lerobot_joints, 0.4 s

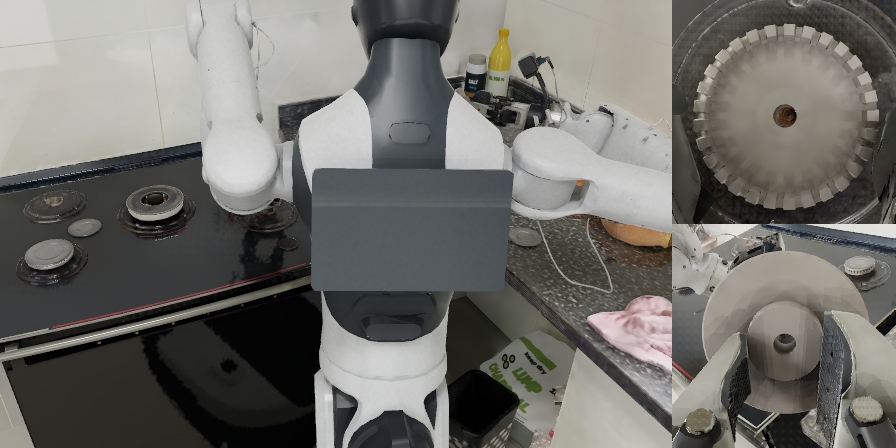R joints -160 -22 167 -132 11 -44 10, 312 -199 314, 42 91 7, 90 -40 -19, 28. L joints 132 80 -85 -124 -58 0 42, 441 242 26, 69 -22 -69, -34 -94 -3, 69. Camera -937 144 856, 83 -4 -55, -5 -100 0
{"right_j1.pos": -160.3, "right_j2.pos": -22.0, "right_j3.pos": 167.1, "right_j4.pos": -132.2, "right_j5.pos": 11.3, "right_j6.pos": -44.1, "right_j7.pos": 10.3, "right_grip.pos": 23, "left_j1.pos": 132.5, "left_j2.pos": 80.2, "left_j3.pos": -84.7, "left_j4.pos": -123.6, "left_j5.pos": -58.5, "left_j6.pos": 0.0, "left_j7.pos": 42.0, "left_grip.pos": 58}

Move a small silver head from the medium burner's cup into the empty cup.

{"right_j1.pos": -160.3, "right_j2.pos": -22.0, "right_j3.pos": 167.1, "right_j4.pos": -132.2, "right_j5.pos": 11.3, "right_j6.pos": -44.1, "right_j7.pos": 10.3, "right_grip.pos": 0, "left_j1.pos": 134.6, "left_j2.pos": 80.1, "left_j3.pos": -85.0, "left_j4.pos": -122.6, "left_j5.pos": -58.5, "left_j6.pos": 0.6, "left_j7.pos": 42.9, "left_grip.pos": 24}
